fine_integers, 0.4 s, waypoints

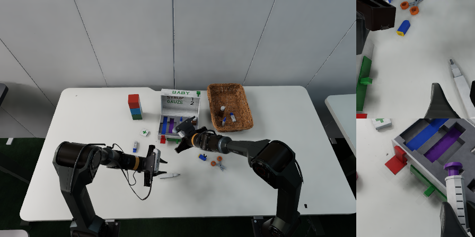R 379 -7 86, 50 33 -80, 61 -79 5, 17. L 248 88 71, 9 -76 -64, -95 12 -28, 34. Camera -89 43 963, 55 -2 -84, -2 -100 1
37859,-718,8600,-26783,-9458,-9198,1653,24825,8793,7109,15349,-19822,10063,3423

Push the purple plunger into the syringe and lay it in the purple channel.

43685,2568,9024,-29015,-4676,-9507,56,22892,10877,5279,17874,-16892,8336,3520
